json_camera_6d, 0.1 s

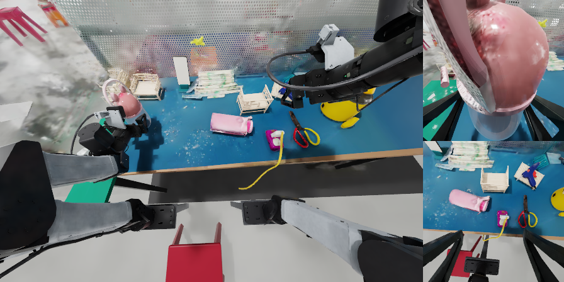R 243 -116 331, -6 -4 100, 99 -16 5, 98. L -331 -101 524, -2 -78 63, 100 -5 -2, 91. Camera 554, 1 -42 -91
{"right": {"position": [0.243, -0.116, 0.331], "rotation": [-0.159, -0.986, -0.045, 0.985, -0.162, 0.054], "gripper": 0.098}, "left": {"position": [-0.331, -0.101, 0.524], "rotation": [-0.045, -0.628, -0.777, 0.999, -0.047, -0.020], "gripper": 0.091}}

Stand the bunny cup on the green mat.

{"right": {"position": [0.218, -0.121, 0.362], "rotation": [-0.389, -0.920, -0.049, 0.911, -0.392, 0.127], "gripper": 0.098}, "left": {"position": [-0.384, -0.129, 0.498], "rotation": [-0.032, -0.523, -0.852, 0.955, -0.267, 0.128], "gripper": 0.085}}
